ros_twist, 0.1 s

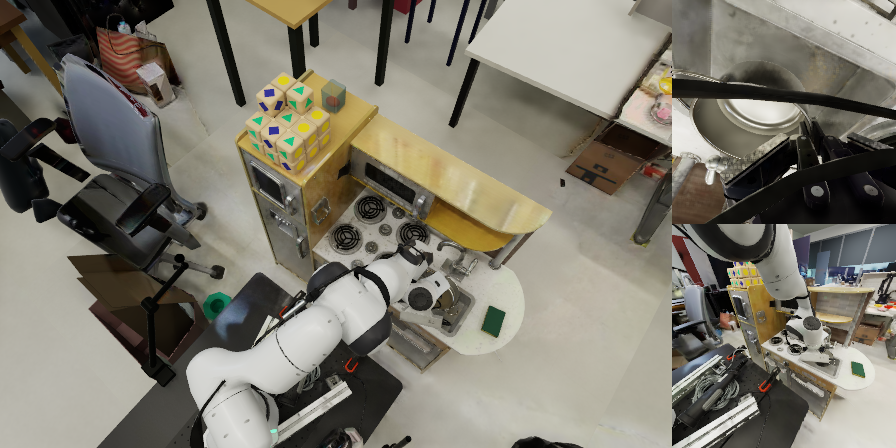R 678 -135 35, 44 8 -90, -44 89 -13, 7. Camera 90 -229 1515, 35 30 -89, 65 -76 0

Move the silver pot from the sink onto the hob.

twist: {linear: {x: -0.035, y: 0.201, z: 0.120}, angular: {x: -0.01, y: -0.04, z: 0.76}}
gripper: {position: 0.000}
